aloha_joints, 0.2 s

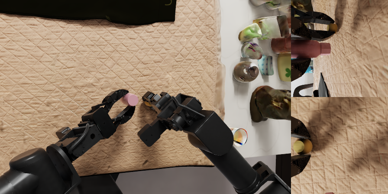R joints 12 -34 36 -116 75 0 81, 201 -153 22, 1 -1 -100, 72 70 0, 33. L joints 9 45 -56 -117 -167 -11 -3, 218 -41 107, 44 -76 -48, 86 51 -1, 38. Camera 301 205 870, -9 -37 -92, 4 -93 37
[0.156, 0.784, -0.980, -2.043, -2.913, -0.184, -0.055, 0.36, 0.207, -0.589, 0.633, -2.017, 1.313, -0.009, 1.417, 0.32]

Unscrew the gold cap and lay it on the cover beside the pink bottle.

[0.132, 0.731, -1.013, -1.892, -2.949, -0.086, -0.039, 0.21, 0.207, -0.587, 0.639, -2.016, 1.316, -0.014, 1.415, 0.16]
